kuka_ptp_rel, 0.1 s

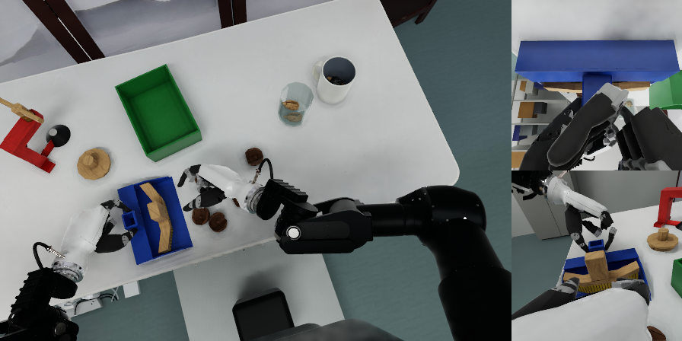R joints 47 -9 13 91 -62 -26 -31, 368 94 106, -12 93 -35, 98 6 -19, 47, tips -18 133 188, -13 188 188, -25 143 149, -46 147 143, -68 151 138. L joints -75 56 36 -112 60 41 16, 354 215 71, 6 -76 -65, 100 8 0, 34, tips 44 115 189, 44 186 194, 49 130 148, 69 135 140, 89 138 129. Camera 191 -17 810, 26 -7 -96, -26 -96 0

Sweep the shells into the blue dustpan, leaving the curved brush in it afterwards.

R: PTP_REL {A1 0.12, A2 0.91, A3 -0.09, A4 -0.91, A5 -0.13, A6 -0.22, A7 -0.13}
R: GRIP(53.4)
L: PTP_REL {A1 2.83, A2 0.31, A3 -4.13, A4 0.02, A5 2.09, A6 -1.29, A7 1.97}
L: GRIP(12.4)
